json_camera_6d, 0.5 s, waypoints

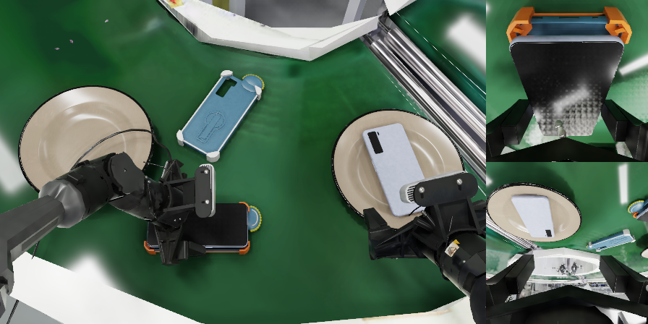R 221 64 723, -20 -29 94, -96 23 -13, 83. L -75 99 865, 48 36 80, 0 -91 41, 75. Camera 871, 3 -41 -91
{"right": {"position": [0.221, 0.064, 0.723], "rotation": [0.179, 0.927, 0.329, -0.964, 0.231, -0.129], "gripper": 0.083}, "left": {"position": [-0.075, 0.099, 0.865], "rotation": [-0.878, 0.201, 0.434, -0.004, -0.910, 0.414], "gripper": 0.075}}

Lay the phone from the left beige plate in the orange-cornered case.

{"right": {"position": [0.221, 0.064, 0.722], "rotation": [0.175, 0.927, 0.332, -0.964, 0.229, -0.132], "gripper": 0.084}, "left": {"position": [-0.076, 0.099, 0.868], "rotation": [-0.879, 0.210, 0.428, -0.012, -0.907, 0.420], "gripper": 0.063}}
